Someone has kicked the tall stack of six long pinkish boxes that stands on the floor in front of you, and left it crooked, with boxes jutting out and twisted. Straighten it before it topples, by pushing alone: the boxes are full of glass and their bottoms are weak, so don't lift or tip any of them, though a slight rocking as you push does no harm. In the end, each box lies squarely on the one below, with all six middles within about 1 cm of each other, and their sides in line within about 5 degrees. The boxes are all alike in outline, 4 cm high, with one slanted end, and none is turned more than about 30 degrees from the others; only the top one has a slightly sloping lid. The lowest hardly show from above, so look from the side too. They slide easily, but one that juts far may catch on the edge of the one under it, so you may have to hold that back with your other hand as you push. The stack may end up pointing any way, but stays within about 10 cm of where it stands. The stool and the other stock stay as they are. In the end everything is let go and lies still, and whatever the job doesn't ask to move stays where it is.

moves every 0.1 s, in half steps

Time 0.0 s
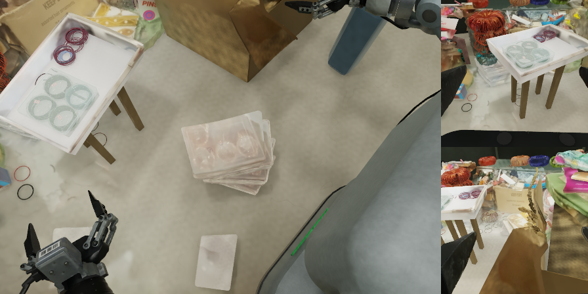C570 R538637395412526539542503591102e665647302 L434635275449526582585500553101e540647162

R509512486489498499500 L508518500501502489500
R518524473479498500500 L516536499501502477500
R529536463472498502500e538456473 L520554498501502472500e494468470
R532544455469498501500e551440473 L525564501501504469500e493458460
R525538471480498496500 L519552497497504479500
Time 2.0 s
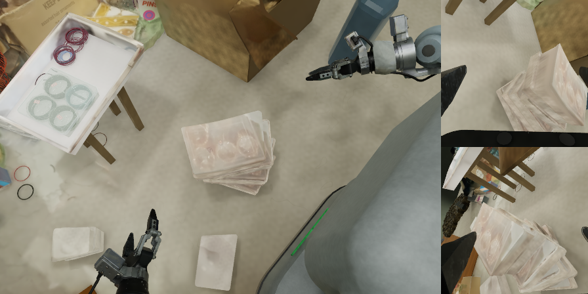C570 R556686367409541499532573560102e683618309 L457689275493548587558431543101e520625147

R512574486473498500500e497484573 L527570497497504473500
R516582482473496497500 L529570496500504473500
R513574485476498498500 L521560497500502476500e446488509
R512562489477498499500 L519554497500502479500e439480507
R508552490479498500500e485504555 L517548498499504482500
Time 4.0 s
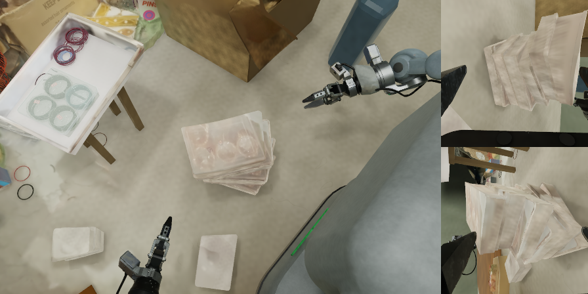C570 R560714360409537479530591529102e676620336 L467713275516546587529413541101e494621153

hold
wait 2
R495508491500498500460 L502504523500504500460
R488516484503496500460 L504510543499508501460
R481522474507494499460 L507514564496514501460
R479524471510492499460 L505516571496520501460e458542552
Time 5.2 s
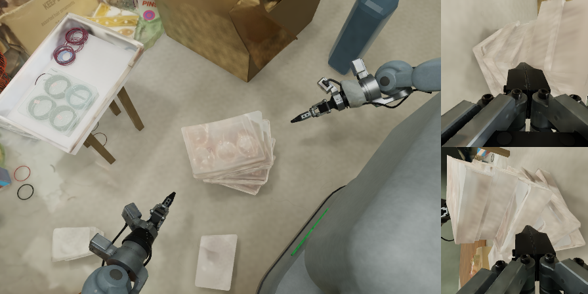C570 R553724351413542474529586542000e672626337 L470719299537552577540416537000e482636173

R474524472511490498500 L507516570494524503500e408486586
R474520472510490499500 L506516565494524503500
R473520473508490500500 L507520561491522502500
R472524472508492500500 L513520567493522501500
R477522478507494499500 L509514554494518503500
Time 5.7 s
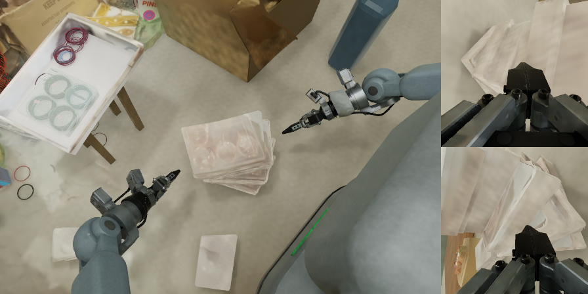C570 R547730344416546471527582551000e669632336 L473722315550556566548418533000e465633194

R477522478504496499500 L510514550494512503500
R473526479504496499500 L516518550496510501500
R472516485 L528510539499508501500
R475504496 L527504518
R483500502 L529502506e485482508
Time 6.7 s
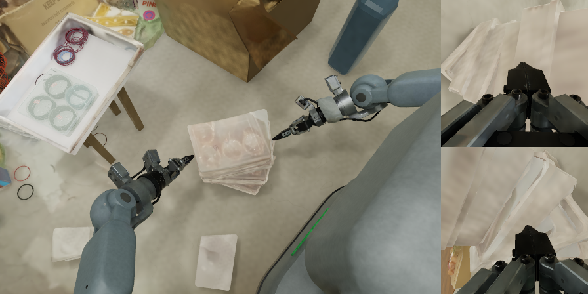C570 R541734341417547470526580554000e666637335 L482723326552558563550420532000e458629206

L521490505e482474513
L520492501
L520490501
L521490502
L520492504e491486511
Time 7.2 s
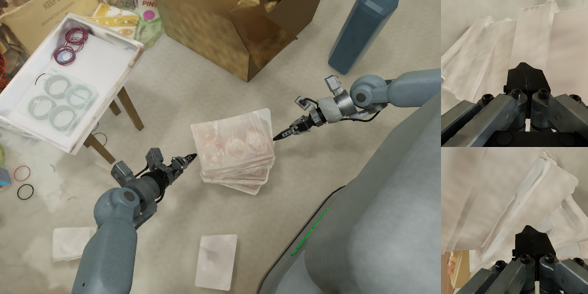C570 R541734341417547470526580554000e666637335 L485722326552558563551420533000e456626206

L517494504e491488511
L510498502
L507498502
L507498502
L507498502
L507498502
L507498502
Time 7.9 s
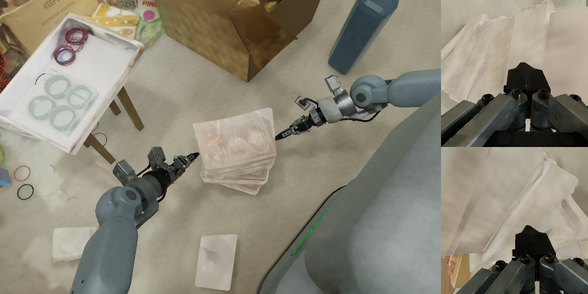C570 R541734341417547470526580554000e666637335 L486721327552558562551420532000e455624207

hold
hold
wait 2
R512492522500498500500 L493506477501500501500
R526486544497494500500 L485512457506498503500
R534494569496490496500 L482522435509496510500
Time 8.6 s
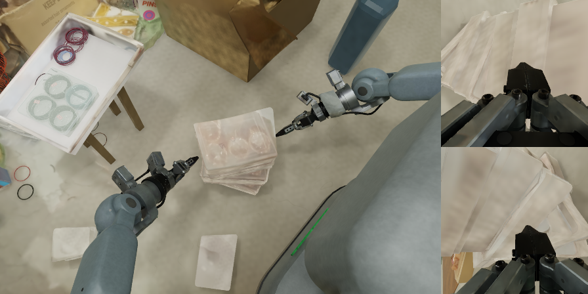C570 R544732345418546466524582553000e665636338 L485722322551557564553420529000e455623204

R532502579493486493500 L486526429512494513500
R520504560496490493500 L497516449508496509500
R511512563496488493500 L505520446511496512500
R507516561489480491500 L508518441520494519500
R500512559495488494500e446504560 L511522444511496512500
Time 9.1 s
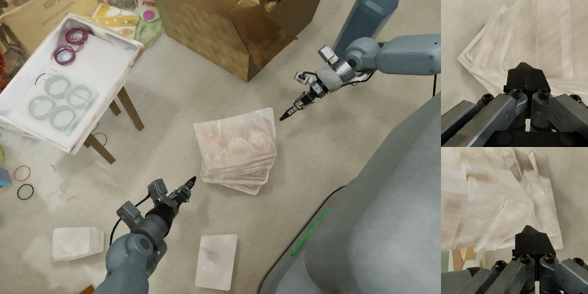C570 R547733359426547452521584550000e654637350 L484727308541554573562424522000e459621191

R479510551495488494500e434508558 L525522456509496510500
R473518536488478490500 L526516466520494519500
R442510531489480491500 L546530464518494519500
R430506512493484493500 L555532480513496515500
R434502479493486495500 L556520514511498509500
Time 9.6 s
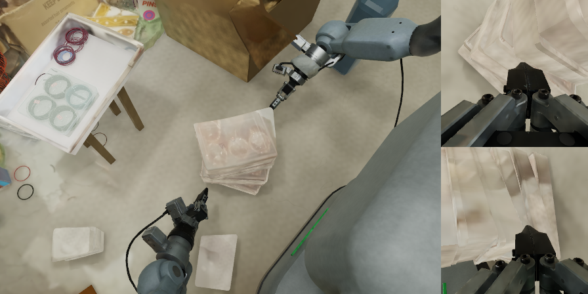C570 R536735362438547437518587546000e636642361 L493732303531548582572432514000e463624187

R444500465494492497500e455494531 L548518526507498507500
R477504466 L523508534
R506504465 L503504527
R520502474 L479502516e504508502
R520500474e519476509 L473498509e504504496
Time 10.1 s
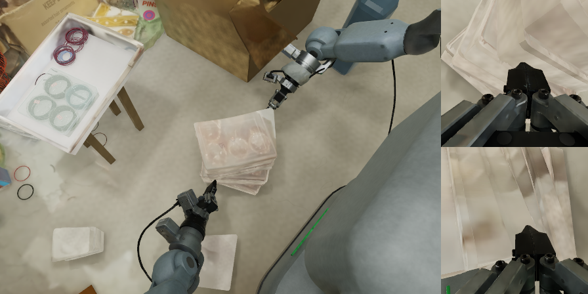C570 R531735355440546435518587545000e633641363 L498733309530547583573433512000e464629190

R520500474e518472514 L471498504
R523502468 L472498502
R518498470 L470498503
R514496474 L473498503
R509494481e508478512 L477498505
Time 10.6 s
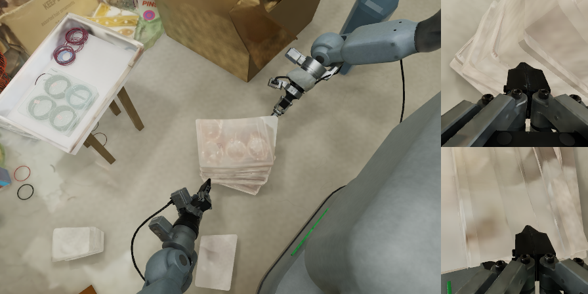C570 R535734349439546435518587545000e638637365 L493733310530547583573433512000e464629190

R506496489e499478517 L483498502
R509498489 L484498504
R506498486 L483498505
R506496483 L480498505
R506496483e502480511 L481496506
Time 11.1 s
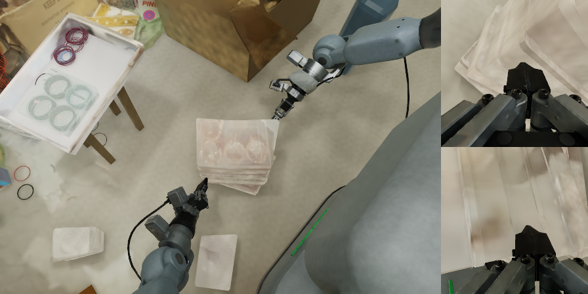C570 R535733346440546435518587545000e639633367 L491732311530547583573433512000e463629190

R505496490e498480515 L487498504
R506500495 L490498504
R504500499 L493498501
R504502499 L493498501
L493498501
L493498501
L493498501
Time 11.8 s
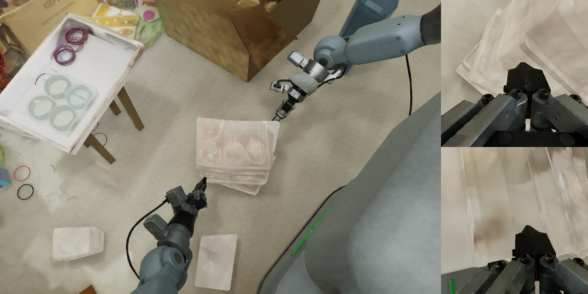C570 R536732345440546435518587545000e638631369 L490732311529547583573433512000e463629190

L496500501
L497500500
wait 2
R501518516494504497500 L499514484501504501500
R500538533487510495500 L503528468503508506500
R498558542481518491500 L506552459504516513500
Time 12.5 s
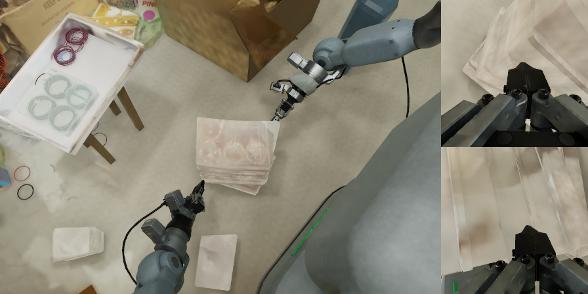C570 R536736348438543434522590538000e634635367 L489735308531546583576436507000e464630191

R501570543477524486500 L513560464506522519500
R502574526474526486500 L508566485506522522500
R501574513475524488500e437550479 L506572497505524520500
R505568493479520489500e446542479 L502574511505518514500
R506558486486514488500 L491574514504510510500e528556545
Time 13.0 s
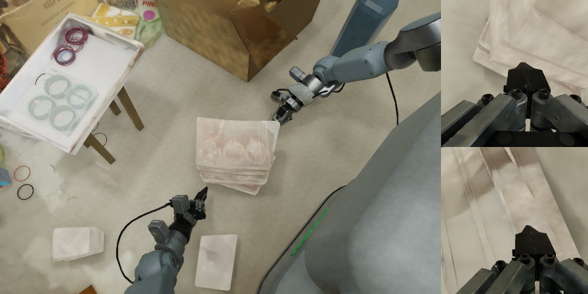C570 R535752350429536439536592512000e622647362 L491750308539546580585448489000e466638200

R505534490492508494500 L494552503500506506500e523538525
R502514485 L497524508
R501502480 L499506520
R505498473 L500498527
R508494473e516484512 L492496524
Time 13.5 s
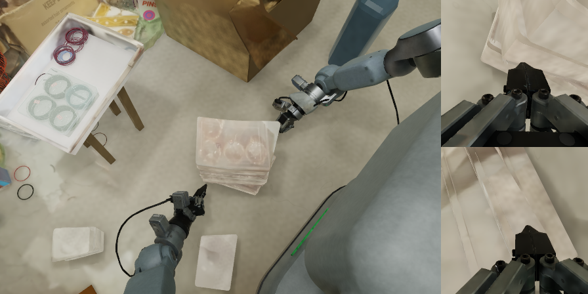C570 R537755346428535440538592509000e623649360 L490754311539547579585450487000e468643205

R511492474e515480516 L488494519
R513492469 L491492519
R507492475 L495494518
R502494485 L499496511
R501494486 L501496510
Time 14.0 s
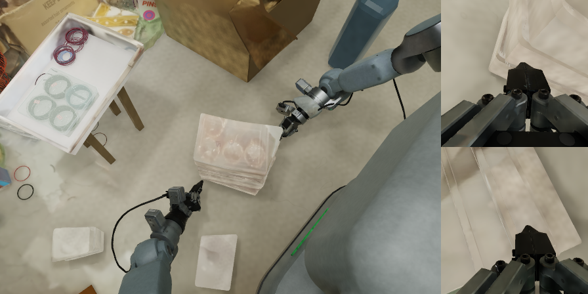C570 R539754341429536440538592509000e626646362 L487753314539547579586450488000e467643206

R501492486e501486513 L502496511
R501492483e501484516 L499494514
R504494480 L501494516
R501494483 L501494513
R499494490 L505496509
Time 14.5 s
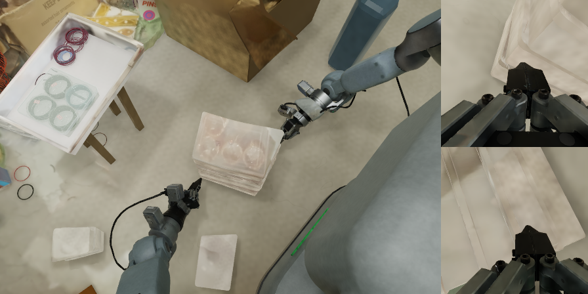C570 R540753339429536440538592509000e627644364 L486752316539547579586450488000e467643207

R497496494 L505498506
R496498496 L507498505
R497498497 L507498505
R497498497 L507500505
R497498497 L507500505
R497498497 L506500503
